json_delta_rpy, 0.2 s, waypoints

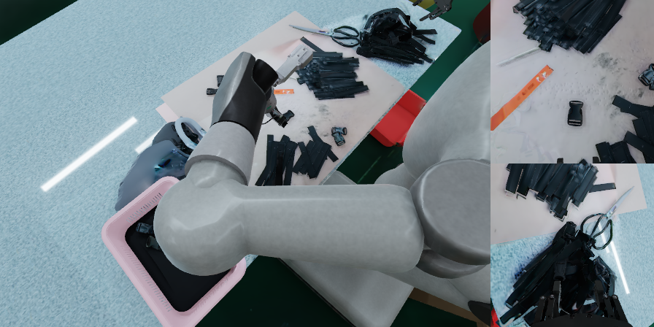R 292 -499 172, 46 37 -81, 88 -29 37, 45. L 387 63 81, 1 -38 -93, -100 -2 0, 39. Camera 126 444 795, 28 -28 -92, -71 -70 0

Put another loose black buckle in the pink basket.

{"right": {"position": {"x": -0.2, "y": 0.1, "z": -0.2}, "rotation": {"roll": 0.0, "pitch": 0.1, "yaw": 0.0}, "grip": 0.66}, "left": {"position": {"x": 2.5, "y": -24.1, "z": -19.3}, "rotation": {"roll": -1.9, "pitch": 0.0, "yaw": -2.4}, "grip": 0.57}}
